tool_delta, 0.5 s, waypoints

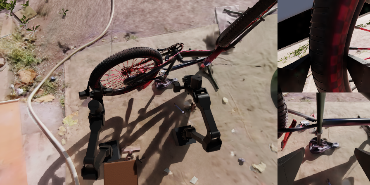R 305 850 399, -14 65 74, 98 -1 19, 86. L -274 736 337, -29 -1 96, 90 34 27, 55. Camera 1237, 0 94 35, 100 0 0

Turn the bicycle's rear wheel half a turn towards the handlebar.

R500500500500500500500 L621531508493517563498
